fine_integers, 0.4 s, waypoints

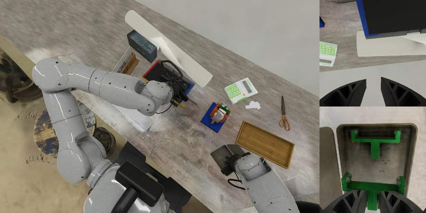R 353 -266 66, 19 11 -98, -91 39 -13, 11. L 476 101 250, 73 -9 -67, 16 99 5, 26. Camera 119 -26 954, 28 20 -94, 57 -82 0
35306,-26635,6553,-16234,24315,-175,1080,47628,10066,24954,2075,22996,-262,2647

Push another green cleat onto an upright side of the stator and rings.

35317,-26680,9460,-16239,24295,-289,0,47627,10080,24949,2060,22996,-273,2646
